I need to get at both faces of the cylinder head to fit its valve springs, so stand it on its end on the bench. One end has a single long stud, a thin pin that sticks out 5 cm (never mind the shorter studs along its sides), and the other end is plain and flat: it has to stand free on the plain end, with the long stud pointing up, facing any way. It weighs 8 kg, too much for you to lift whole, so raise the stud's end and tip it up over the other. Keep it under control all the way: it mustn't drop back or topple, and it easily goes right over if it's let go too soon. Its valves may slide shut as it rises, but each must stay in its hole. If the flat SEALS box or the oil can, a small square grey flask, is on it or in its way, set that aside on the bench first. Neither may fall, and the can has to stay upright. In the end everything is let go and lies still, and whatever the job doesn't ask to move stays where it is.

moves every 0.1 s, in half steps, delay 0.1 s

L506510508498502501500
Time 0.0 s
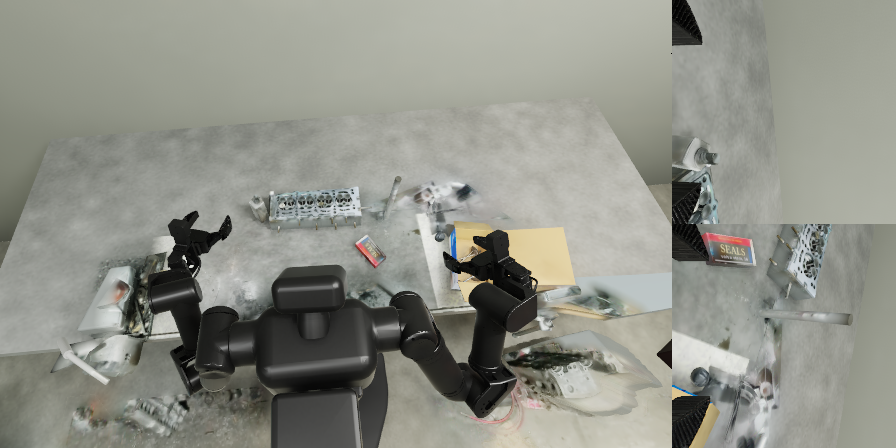C561 R593757373463558573589500546105e590767272 L398760407519528594598497481105e405783284

L510518517496504502500
L516526526492510506500
L518530531488516508500
L521532532484520509495
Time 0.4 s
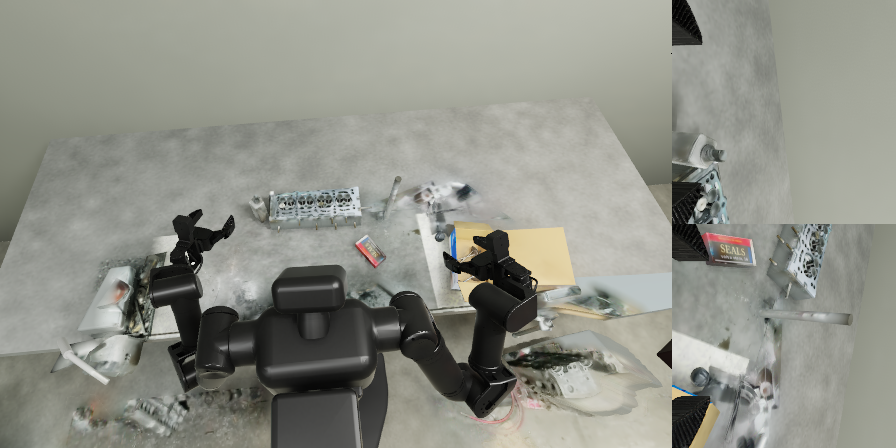C561 R593757373463558573589500546105e590767272 L400765410523533592597499477105e402781286

L521532532483522510495
L522530530481526511494
L520530530479528512495
L518530529480528514500
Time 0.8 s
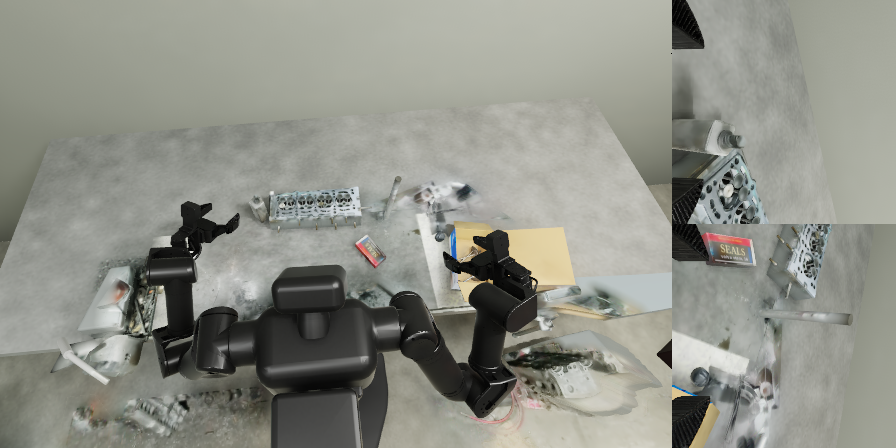C561 R593757373463558573589500546105e590767272 L405771416534546582592502460100e390774294

L517528528480528514500
L512516517488516508500
L508510514490514507500
L513516514485518507500e467454535
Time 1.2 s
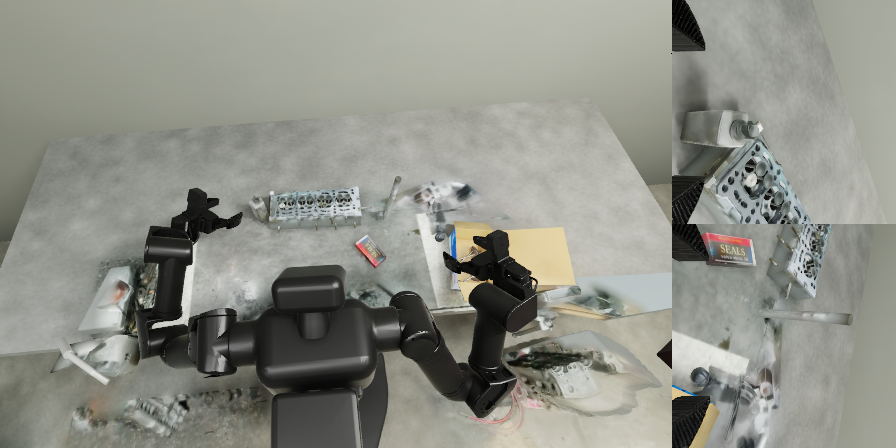C561 R593757373463558573589500546105e590767272 L407776420543558570584502446098e379764302

L507514516488516508500
L506510513490512507500
L507510510492512506500
L505508511492512506500
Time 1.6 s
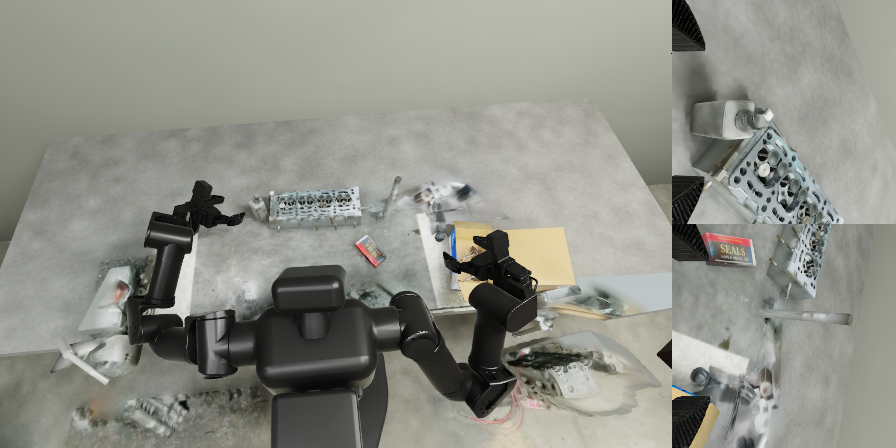C561 R593757373463558573589500546105e590767272 L409779423547565559578501437098e375756309

L503508507494508505500
L501506508494508505500
L504508509494510505500
L501504508497506503500
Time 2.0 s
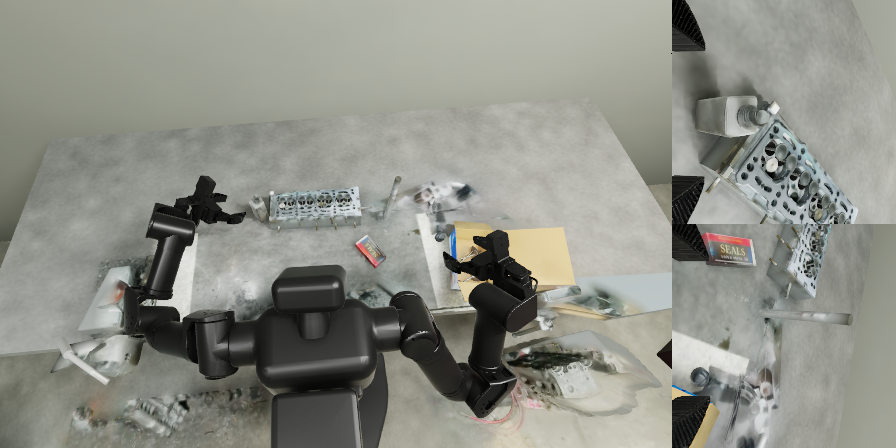C561 R593757373463558573589500546105e590767272 L410781424549570552573500431098e374752313

hold
hold
hold
L505508506500498500493
L512518512500498500493
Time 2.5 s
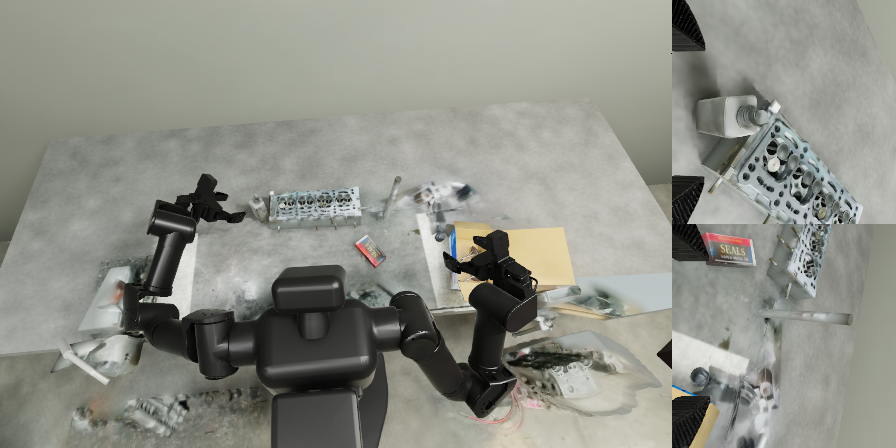C561 R593757373463558573589500546105e590767272 L410781425549571551572500431098e374751315

L527532521497498499489
L532540527500498500492
L538548531500498500488
L539552533500496500491
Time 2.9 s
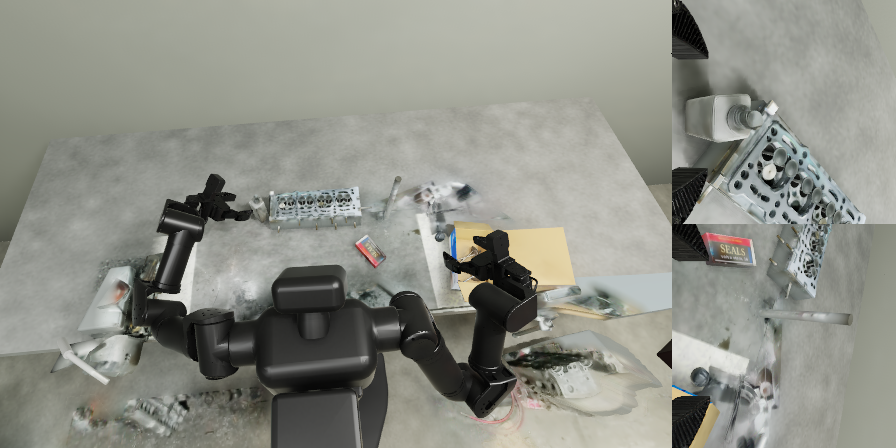C561 R593757373463558573589500546105e590767272 L416789430547571552574501433086e378755319

L530536522499498498493
L527530521499500498490
L520530526500498500492
L521526517500500500494
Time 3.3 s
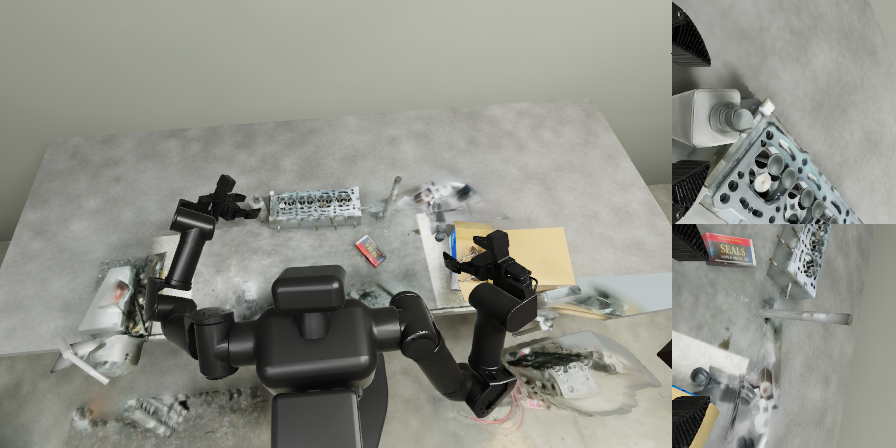C561 R593757373463558573589500546105e590767272 L421796435547571553575500434075e383758322

L515520513500500500493
L513518518500500500494
L512514512500500500495
L504504505500500500460
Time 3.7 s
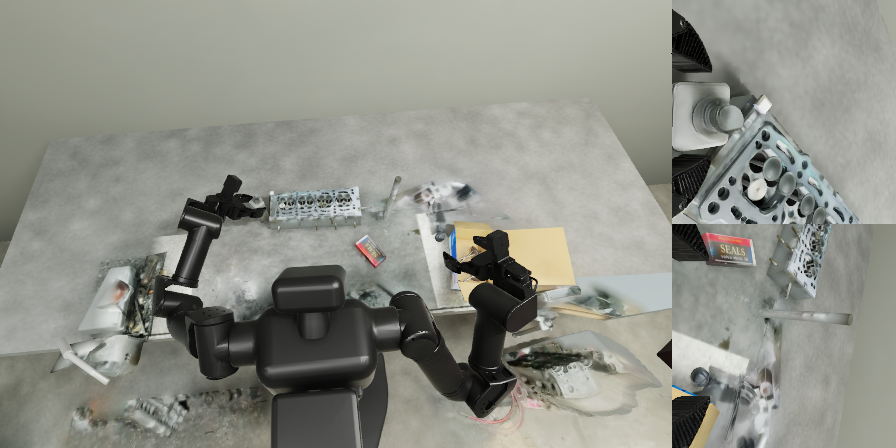C561 R593757373463558573589500546105e590767272 L424800438547571552575500433068e386759324

L500500500500500500461
L502498499500500500470
L500500500500500500479
L496490502500500500478
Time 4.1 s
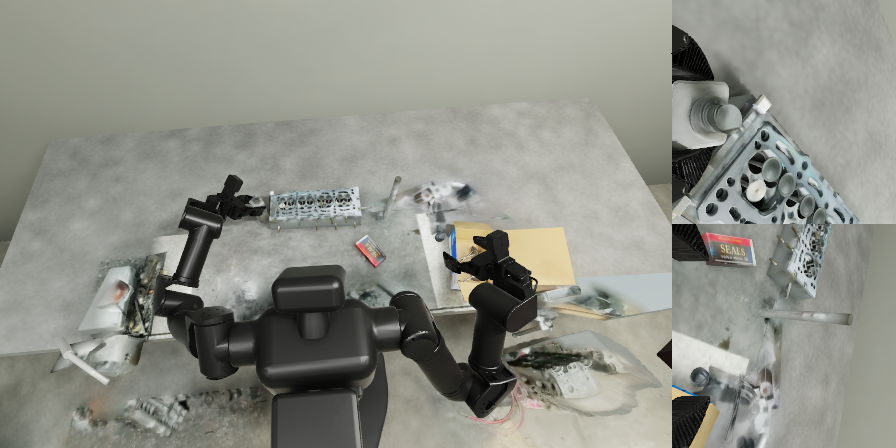C561 R593757373463558573589500546105e590767272 L424800438547571552575500433052e386759325

L494480501500500500478
L487466501
L488456503
L491468504
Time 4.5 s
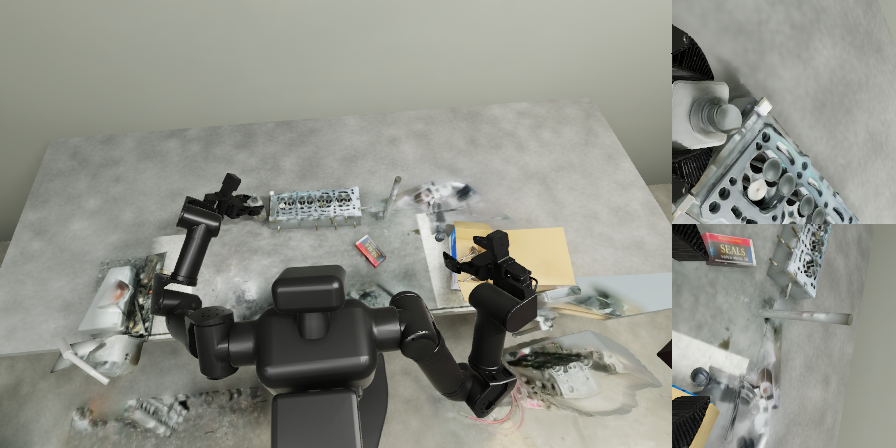C561 R593757373463558573589500546105e590767272 L422796437547572552575499434052e385758325

L497482503
L503492501
L503492501
L501492502
L501492502
L501494502
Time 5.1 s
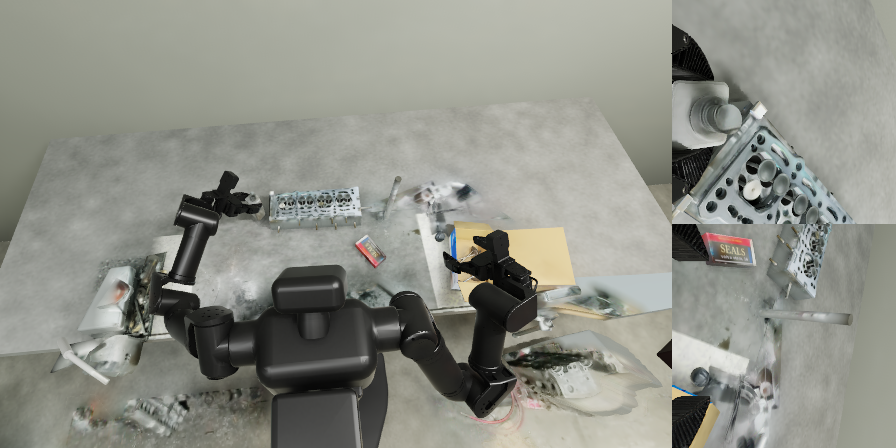C561 R593757373463558573589500546105e590767272 L421795438547571552575500434052e384757325

L501494502
hold
hold
hold
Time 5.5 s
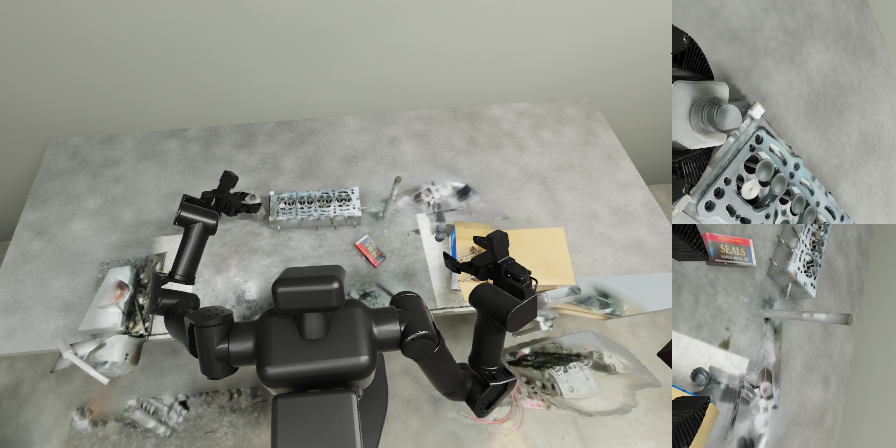C561 R593757373463558573589500546105e590767272 L422794438547571552575500433052e384757325

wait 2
L488500497
L476500495
L455502494
L445506490
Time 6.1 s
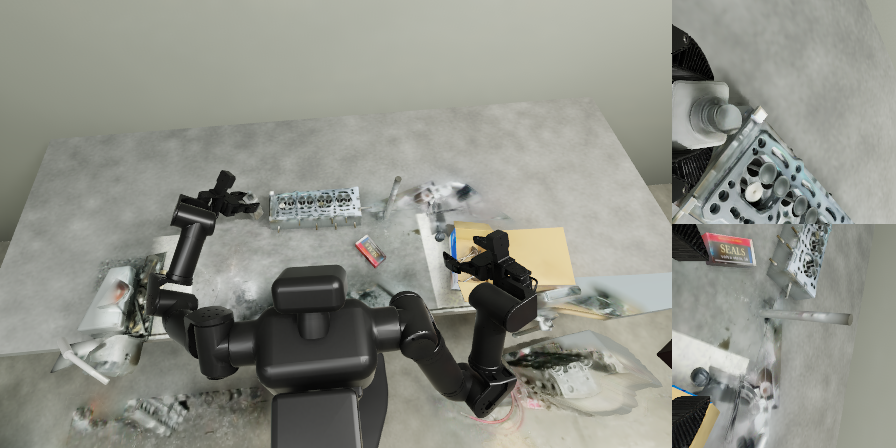C561 R593757373463558573589500546105e590767272 L418793437547571552574500433052e382755324

L431506489
L428506486
L445504490
L445504490
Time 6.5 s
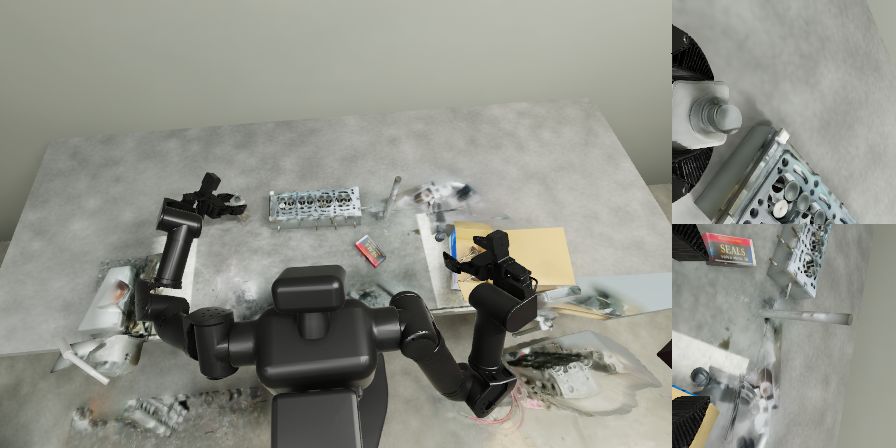C561 R593757373463558573589500546105e590767272 L404794435547571553575500434052e378753320

L437504487
L431506487
L436508489
L445508490
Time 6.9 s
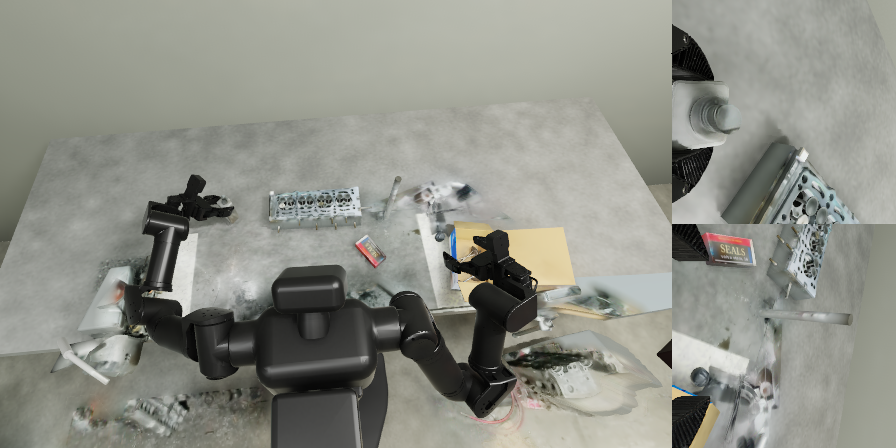C561 R593757373463558573589500546105e590767272 L393793433548571552574500433052e375750317

L448508491
L466506493
L476512495
L478516495
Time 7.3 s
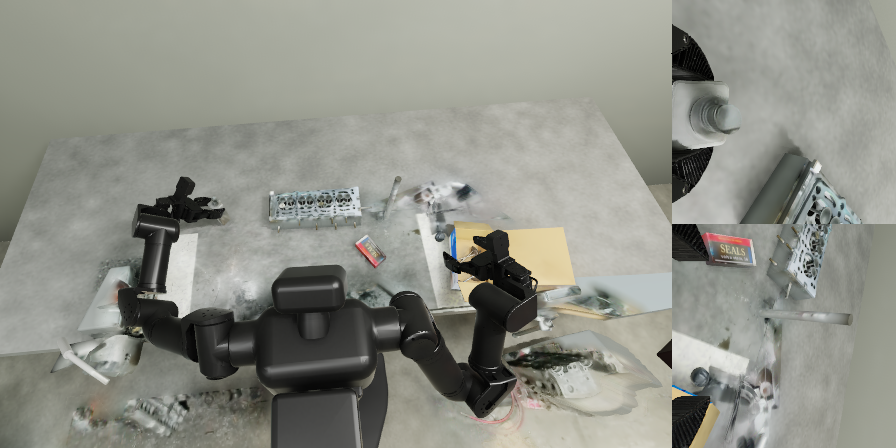C561 R593757373463558573589500546105e590767272 L386794432547571553574500433052e373749316

L475520494
L480518494
L485514496
L490514498
